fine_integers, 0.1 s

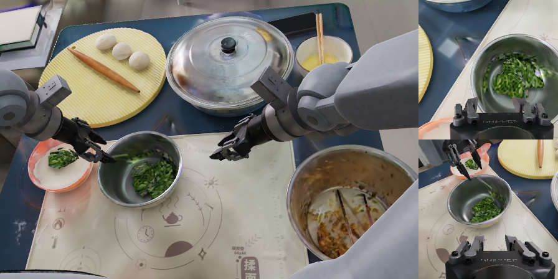R 420 -111 182, 18 66 -73, 90 -41 -15, 34. L 469 154 119, 20 -31 -93, -84 -54 0, 60. Camera -7 -197 856, 55 13 -82, 4 -99 -13
41981,-11063,18219,-21639,-12991,-7211,3445,46857,15422,11856,25609,-14010,4915,5964

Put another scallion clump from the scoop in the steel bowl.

41972,-11061,18215,-21644,-12991,-7217,3458,47657,18876,12740,24630,-15507,4699,6044
